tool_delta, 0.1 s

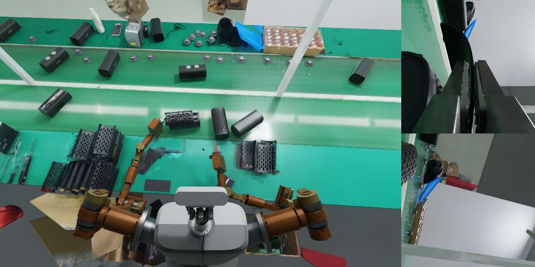R 85 1212 538, -10 -11 99, -29 -95 -13, 84. L -260 1289 790, 48 3 88, 4 -100 1, 2. Camera 1410, -1 89 46, 100 1 0

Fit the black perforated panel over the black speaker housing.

R500500500 L499487500500500499498
